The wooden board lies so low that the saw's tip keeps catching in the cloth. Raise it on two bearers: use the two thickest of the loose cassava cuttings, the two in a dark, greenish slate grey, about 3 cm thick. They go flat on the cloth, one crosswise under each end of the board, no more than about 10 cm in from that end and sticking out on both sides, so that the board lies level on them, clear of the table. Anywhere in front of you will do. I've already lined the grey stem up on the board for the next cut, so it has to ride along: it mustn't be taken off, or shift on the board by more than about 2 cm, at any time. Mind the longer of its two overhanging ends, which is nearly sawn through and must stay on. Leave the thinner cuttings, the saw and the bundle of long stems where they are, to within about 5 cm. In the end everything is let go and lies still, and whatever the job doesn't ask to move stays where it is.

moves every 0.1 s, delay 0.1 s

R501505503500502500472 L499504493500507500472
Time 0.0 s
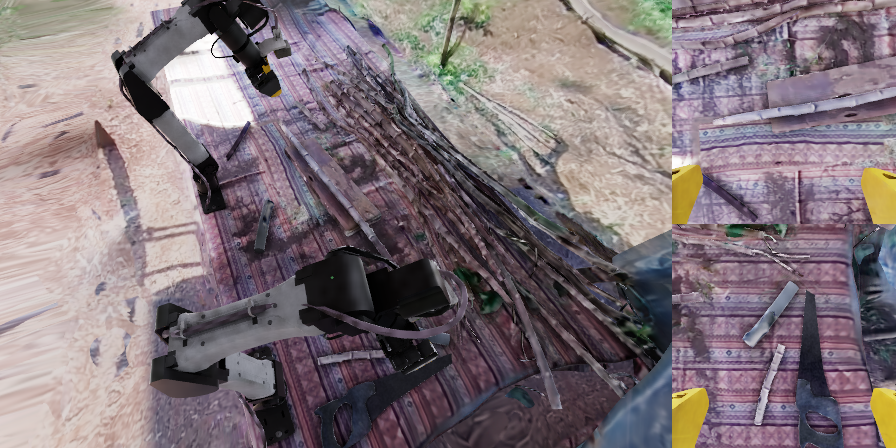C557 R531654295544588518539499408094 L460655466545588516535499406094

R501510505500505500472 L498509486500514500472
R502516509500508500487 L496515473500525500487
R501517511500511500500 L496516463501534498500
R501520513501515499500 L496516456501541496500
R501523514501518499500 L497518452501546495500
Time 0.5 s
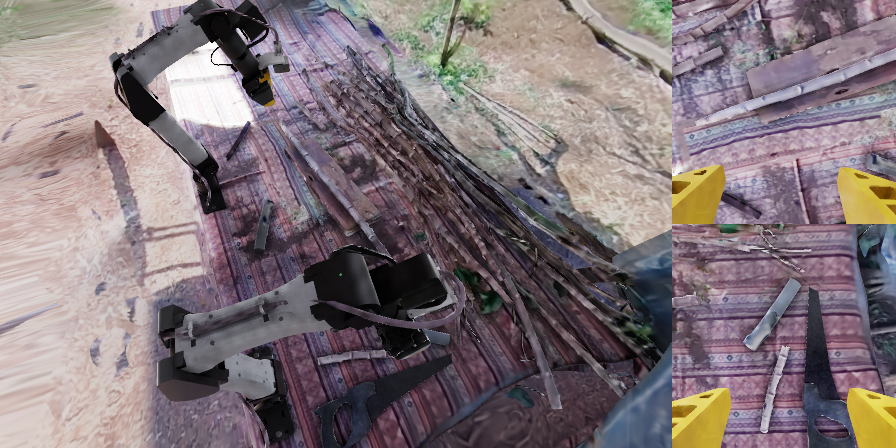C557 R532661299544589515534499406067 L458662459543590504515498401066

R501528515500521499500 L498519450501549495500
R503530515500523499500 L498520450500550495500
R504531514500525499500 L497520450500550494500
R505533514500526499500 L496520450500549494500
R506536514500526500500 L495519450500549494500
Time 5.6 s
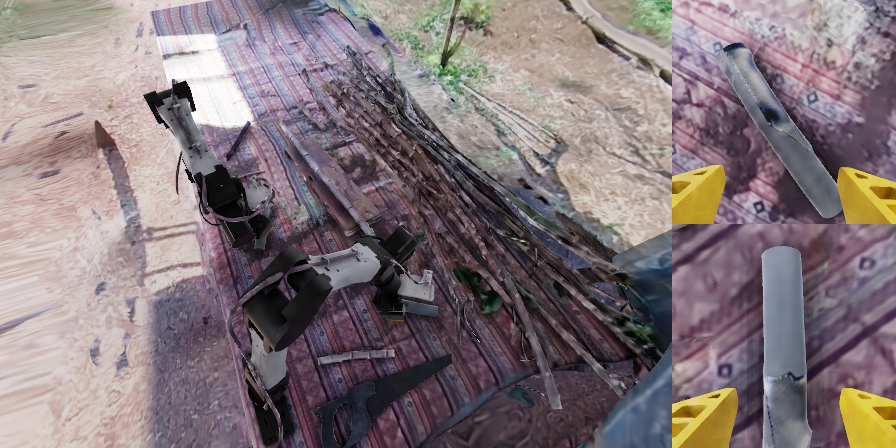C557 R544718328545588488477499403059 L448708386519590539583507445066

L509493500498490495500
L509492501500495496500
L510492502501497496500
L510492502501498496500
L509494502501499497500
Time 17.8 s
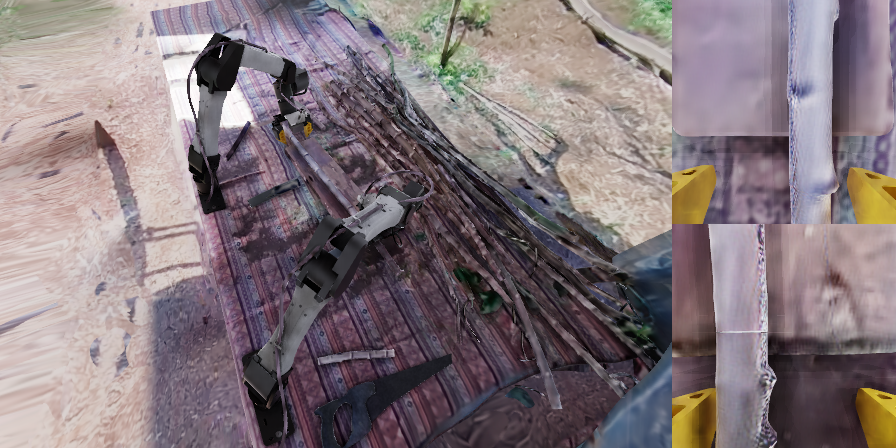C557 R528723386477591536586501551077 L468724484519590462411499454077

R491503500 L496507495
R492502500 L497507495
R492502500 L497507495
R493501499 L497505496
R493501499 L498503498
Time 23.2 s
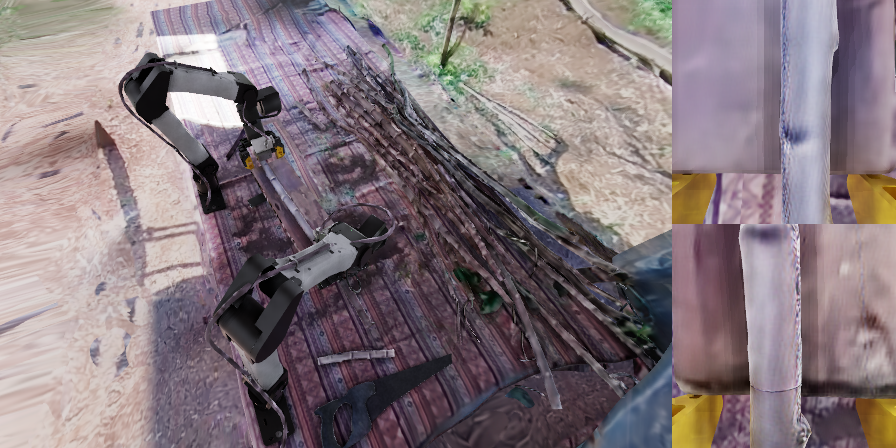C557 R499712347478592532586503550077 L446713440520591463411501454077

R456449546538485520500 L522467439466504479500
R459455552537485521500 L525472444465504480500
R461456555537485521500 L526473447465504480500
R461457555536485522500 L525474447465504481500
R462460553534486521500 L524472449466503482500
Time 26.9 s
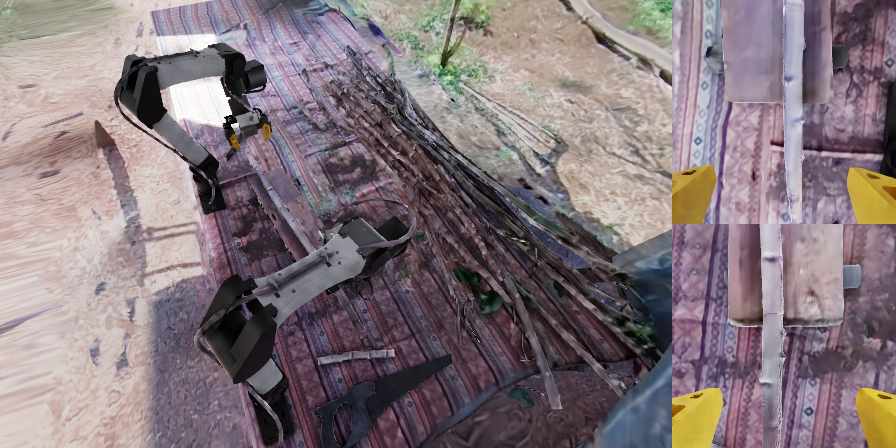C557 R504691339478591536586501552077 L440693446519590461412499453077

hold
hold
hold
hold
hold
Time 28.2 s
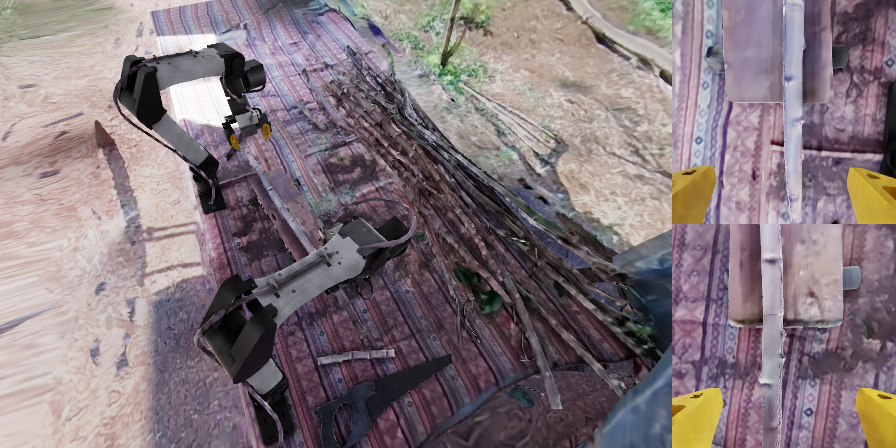C557 R504691339477591536586501552077 L440693446519590462412499453077

done
